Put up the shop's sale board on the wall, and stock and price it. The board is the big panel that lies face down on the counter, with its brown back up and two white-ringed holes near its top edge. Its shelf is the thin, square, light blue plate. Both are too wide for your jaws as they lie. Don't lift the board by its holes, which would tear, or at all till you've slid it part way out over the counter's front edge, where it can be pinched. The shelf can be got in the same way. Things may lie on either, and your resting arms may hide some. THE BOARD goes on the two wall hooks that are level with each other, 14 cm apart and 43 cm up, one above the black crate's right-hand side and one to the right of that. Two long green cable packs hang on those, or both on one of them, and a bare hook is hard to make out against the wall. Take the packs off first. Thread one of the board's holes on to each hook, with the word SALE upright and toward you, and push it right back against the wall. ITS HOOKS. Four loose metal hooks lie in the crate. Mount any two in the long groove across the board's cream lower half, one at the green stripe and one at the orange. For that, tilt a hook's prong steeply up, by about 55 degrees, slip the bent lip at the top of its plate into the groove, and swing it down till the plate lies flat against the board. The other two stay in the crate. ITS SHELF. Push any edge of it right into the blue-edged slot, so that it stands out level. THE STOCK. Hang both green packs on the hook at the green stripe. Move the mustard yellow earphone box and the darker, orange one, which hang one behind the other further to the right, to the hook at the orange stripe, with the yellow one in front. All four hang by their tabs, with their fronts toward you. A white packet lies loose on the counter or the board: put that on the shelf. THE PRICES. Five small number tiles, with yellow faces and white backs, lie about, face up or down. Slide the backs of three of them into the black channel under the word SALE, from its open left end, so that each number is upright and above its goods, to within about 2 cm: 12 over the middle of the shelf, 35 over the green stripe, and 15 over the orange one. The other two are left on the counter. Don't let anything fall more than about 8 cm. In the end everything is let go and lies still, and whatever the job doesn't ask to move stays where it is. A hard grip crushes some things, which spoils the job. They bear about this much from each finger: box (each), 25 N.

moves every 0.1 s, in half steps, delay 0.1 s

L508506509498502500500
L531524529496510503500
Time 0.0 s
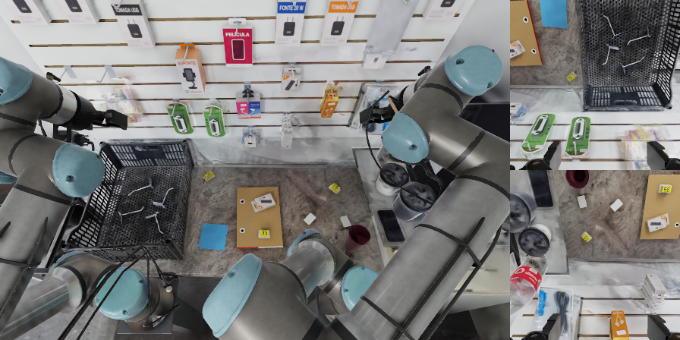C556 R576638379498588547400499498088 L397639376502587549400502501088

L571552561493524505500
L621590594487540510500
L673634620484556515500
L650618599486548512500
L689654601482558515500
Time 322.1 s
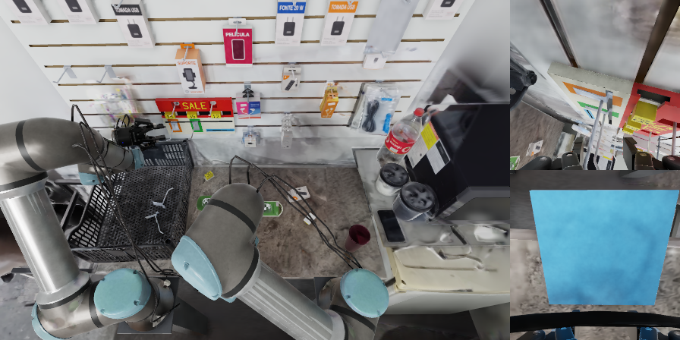C556 R447789336499591542400500496052 L403708433591520537509405530045

R500466510
R499476508
R499486506
R499492504
R498494502
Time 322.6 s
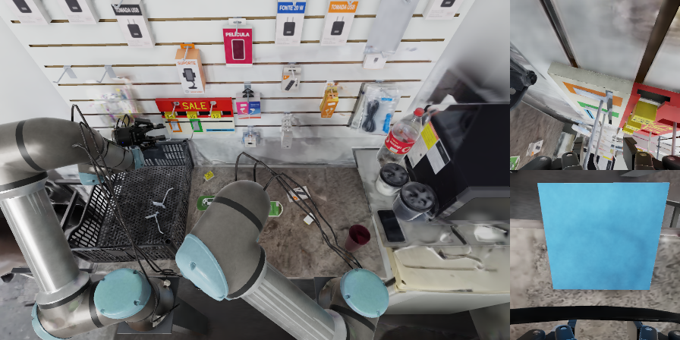C556 R446784337499591542400500496052 L403708433591520537509405530045

R500496502
hold
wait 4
R501500506
R507494521499510504500
R518486546497524507500
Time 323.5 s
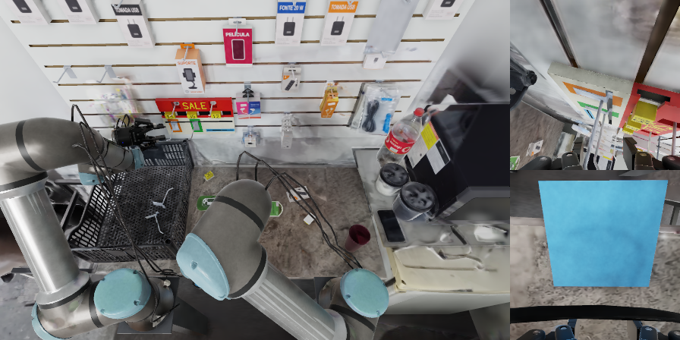C556 R447784338499591542400500497052 L403708433591520537509405530045

R535474575496540511500
R552460607492560515500
R575448638491578520500
R599436662490594524500
R624426680490610528500
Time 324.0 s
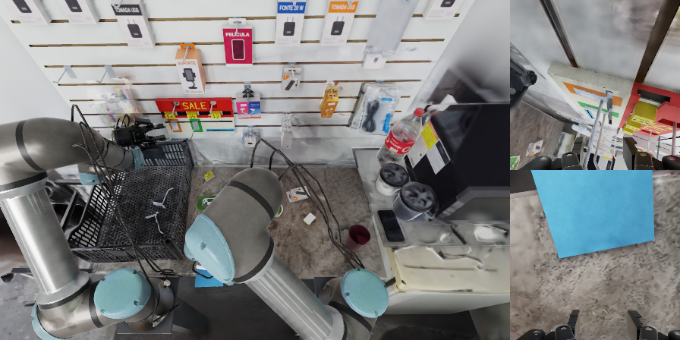C556 R452779350502592539402494520052 L403708433591520537509405530045

R653416694489624530500
R628434649492598524500
R650428650492608526500
R674422650494618527500
R712408656495636531500
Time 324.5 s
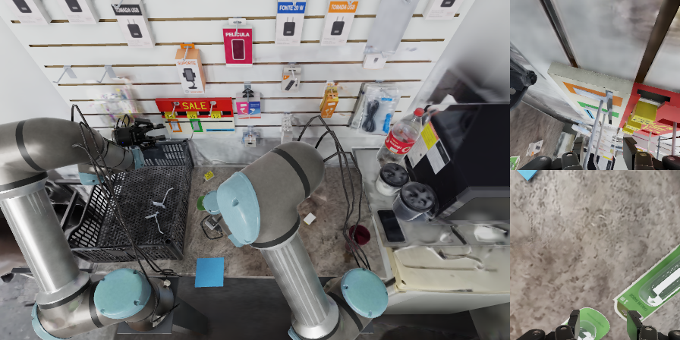C556 R472768376509595531429484569052 L403708433591520537509405530045

R676426621496610525500
R701418615496620527500
R721412604497628529500
R681430576498604523500
R708420570498618525500
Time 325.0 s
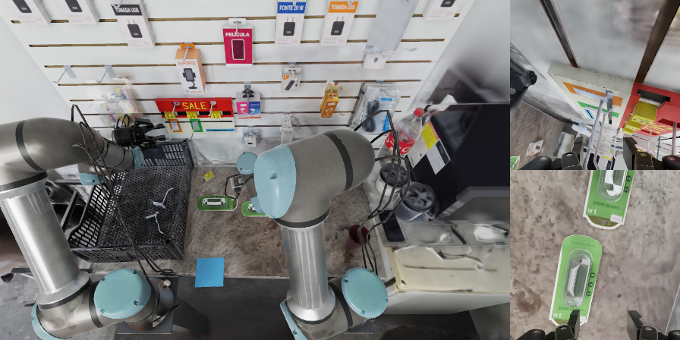C556 R501756395512597522487480597052 L403708433591520537509405530045

R726414557500628526500
R683432541499604520500
R705424529502616522500
R717420513502622524500
R735412498502634526500
